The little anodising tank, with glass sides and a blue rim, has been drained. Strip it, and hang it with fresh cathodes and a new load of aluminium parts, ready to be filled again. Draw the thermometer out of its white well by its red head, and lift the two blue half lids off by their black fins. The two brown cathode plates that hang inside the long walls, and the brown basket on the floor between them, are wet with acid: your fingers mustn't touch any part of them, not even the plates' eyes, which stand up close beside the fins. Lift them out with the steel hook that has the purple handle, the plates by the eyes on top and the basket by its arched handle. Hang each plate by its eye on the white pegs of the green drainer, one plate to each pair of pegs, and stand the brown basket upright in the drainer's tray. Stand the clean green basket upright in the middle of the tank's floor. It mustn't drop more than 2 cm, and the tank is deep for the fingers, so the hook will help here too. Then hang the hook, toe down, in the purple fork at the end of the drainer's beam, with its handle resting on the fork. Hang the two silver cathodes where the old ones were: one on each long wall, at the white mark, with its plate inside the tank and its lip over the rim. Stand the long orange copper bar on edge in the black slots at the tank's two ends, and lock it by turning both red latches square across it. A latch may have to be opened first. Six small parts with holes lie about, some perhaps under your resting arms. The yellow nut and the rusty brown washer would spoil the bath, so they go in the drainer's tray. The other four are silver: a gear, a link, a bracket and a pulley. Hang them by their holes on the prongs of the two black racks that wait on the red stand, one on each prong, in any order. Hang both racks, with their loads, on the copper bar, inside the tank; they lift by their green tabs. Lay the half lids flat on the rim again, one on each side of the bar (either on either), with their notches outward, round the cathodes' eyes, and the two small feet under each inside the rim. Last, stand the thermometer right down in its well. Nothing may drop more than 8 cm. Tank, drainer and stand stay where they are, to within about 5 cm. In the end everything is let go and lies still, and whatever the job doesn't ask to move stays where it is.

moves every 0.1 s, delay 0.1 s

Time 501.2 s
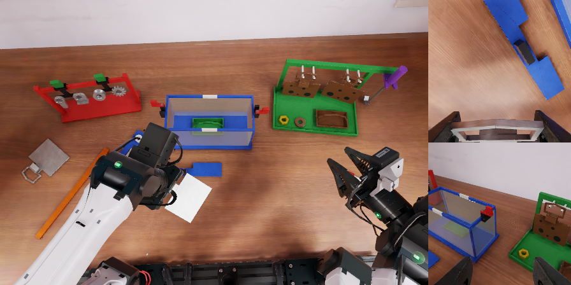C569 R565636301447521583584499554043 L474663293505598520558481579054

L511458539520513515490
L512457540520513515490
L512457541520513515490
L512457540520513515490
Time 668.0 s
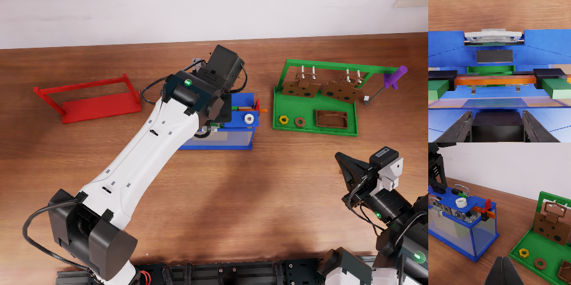C569 R565636301447521582584500554000 L499652333503591540600496500035

L501506505500500500490
L501504505
L501506505500502501490
L500510502498501502490
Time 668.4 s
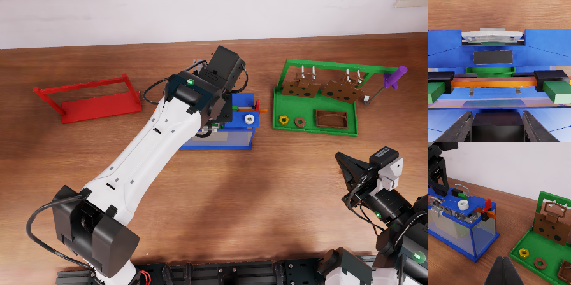C569 R565636301447521582584500554000 L499653334503592540600496501035

L499513501497501502490
L499509501498501502490
L498509500498501502490
L498510500497501502490
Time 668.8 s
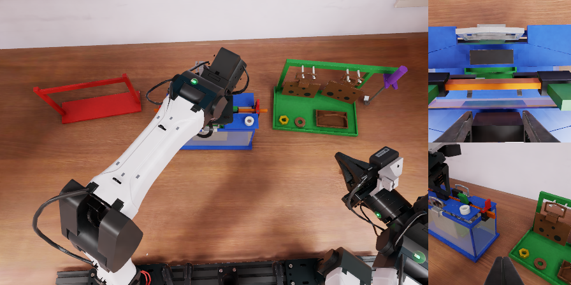C569 R565636301447521582584500554000 L500657334502593537600498501035

L497511500497501502490
L497511501497501502490
L496509502497501502490
L495508502498501502490
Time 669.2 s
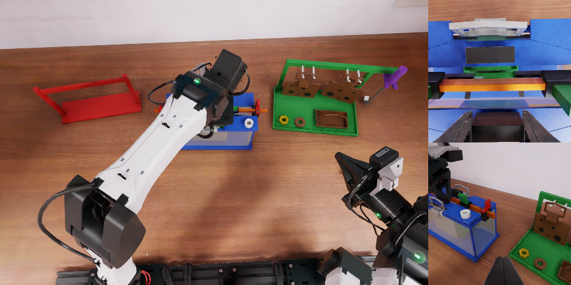C569 R565636301447521582584500554000 L500660334501594534600499500035

L496503502
L497498501501500500490
L497498502
L497499502
L497499502
L497499501
L497499501
L497499501
L497499501
L497499501
L497499501
L497499501
L497499501
L497499501
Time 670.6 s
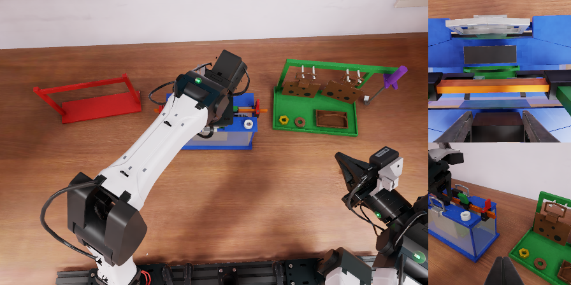C569 R565636301447521582584500554000 L500660334500594534600499500035

L497499500
L497499500
L498499499
L498499499
L498499499
L498499499
L498499499
L498499499
L498499499
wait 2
L499498500
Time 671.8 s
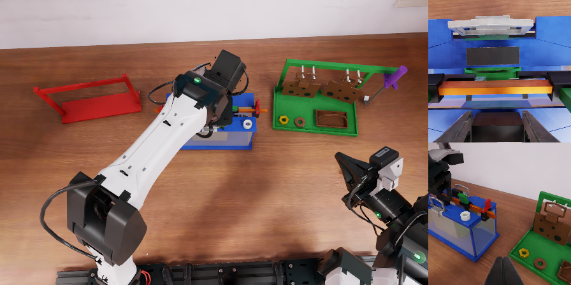C569 R565636301447521582584500554000 L499661334500594533600500500035

L499497500
L499497500
L499502503
L499506505500500500490
L498508505
L499509504
